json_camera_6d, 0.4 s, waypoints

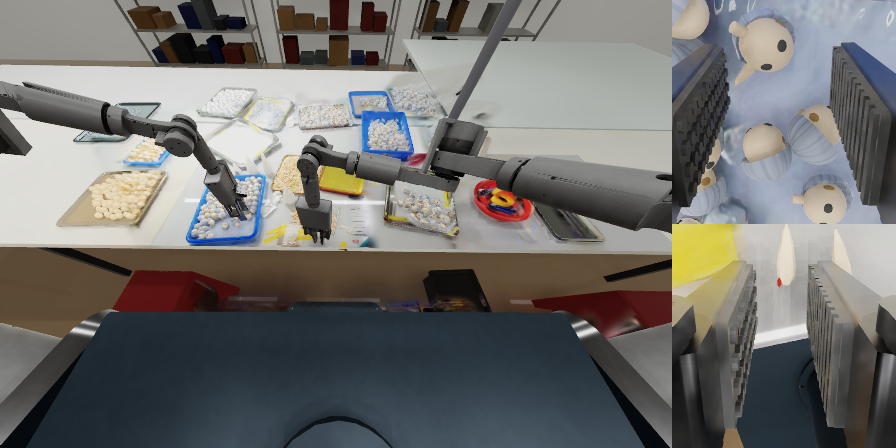R -61 55 674, 0 56 83, 97 19 -13, 17. L -342 -41 691, -1 55 84, 17 82 -54, 36. Base. Head 0 57. Camera 618, 1 -54 -84
{"right": {"position": [-0.061, 0.055, 0.674], "rotation": [0.226, -0.806, 0.547, 0.974, 0.188, -0.127], "gripper": 0.017}, "left": {"position": [-0.342, -0.041, 0.691], "rotation": [0.986, -0.137, 0.099, 0.168, 0.824, -0.541], "gripper": 0.036}, "base": [0.000, 0.000, 0.000], "head": [0.000, 0.999]}

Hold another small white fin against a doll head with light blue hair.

{"right": {"position": [-0.060, 0.054, 0.674], "rotation": [0.226, -0.807, 0.546, 0.974, 0.186, -0.127], "gripper": 0.019}, "left": {"position": [-0.339, -0.043, 0.691], "rotation": [0.987, -0.136, 0.082, 0.159, 0.829, -0.536], "gripper": 0.037}, "base": [0.000, 0.000, 0.000], "head": [0.000, 0.997]}
